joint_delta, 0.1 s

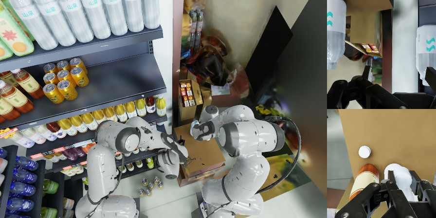R joints -19 15 16 -147 -14 165 1, 467 -282 -454, 7 0 -100, -11 99 -1, 30. L joints -6 42 -40 -139 145 104 -156, 459 -83 -460, 91 -16 -38, 17 99 0, 88. Camera -86 8 740, 55 -2 -84, -8 -100 -3

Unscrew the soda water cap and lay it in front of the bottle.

R553584442529451552551470 L531435457463440491500500
